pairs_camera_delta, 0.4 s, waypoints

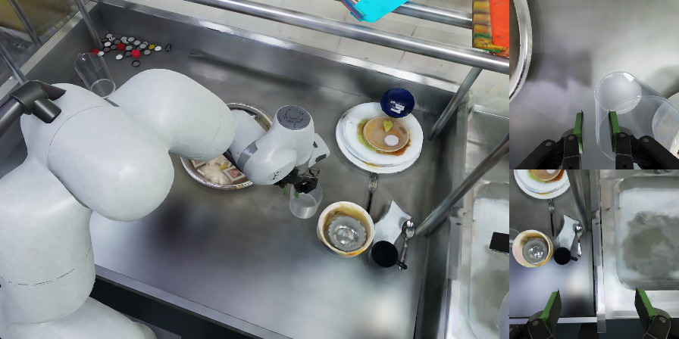R 441 134 595, 17 11 98, 94 27 -19, 88. L 104 59 1036, 7 48 88, 94 25 -22, 32. Camera 974, 0 -54 -84

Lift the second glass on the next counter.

L: position x=+0 y=-2 z=-4 rotation rx=+0.2 ry=+0.0 rz=-0.1 grip=-32
